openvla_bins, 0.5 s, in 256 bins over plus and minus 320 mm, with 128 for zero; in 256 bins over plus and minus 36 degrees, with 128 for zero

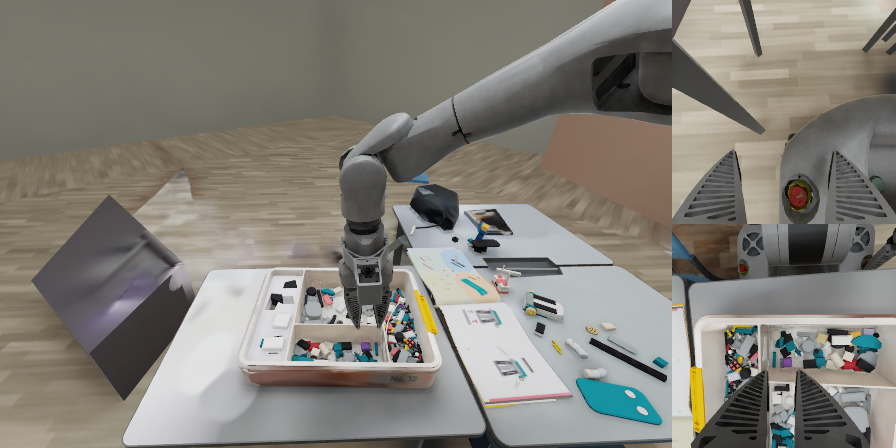R 69 209 584, 9 86 51, -100 7 5, 35. L -241 603 545, 0 63 77, 100 1 -2, 119. Base. Camera 590, 0 -86 -50

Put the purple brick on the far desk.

123 130 127 127 128 128 74 128 128 128 128 128 128 252 128 128 128
